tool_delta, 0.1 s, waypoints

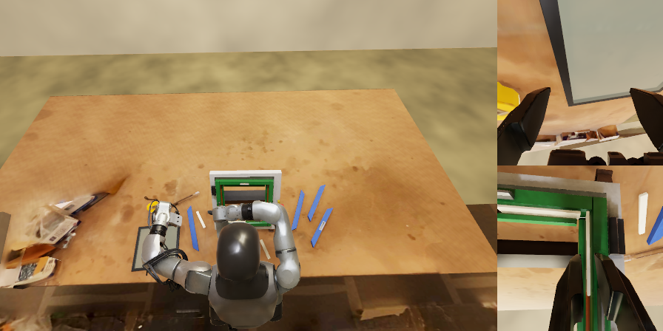R -109 911 345, -6 94 34, -99 -3 -10, 12. L -409 990 308, -40 89 -21, 10 -19 -98, 81. Camera 1034, 0 84 55, 100 0 0

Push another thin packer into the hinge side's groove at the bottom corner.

R495501502499500503502 L499499499501500499501
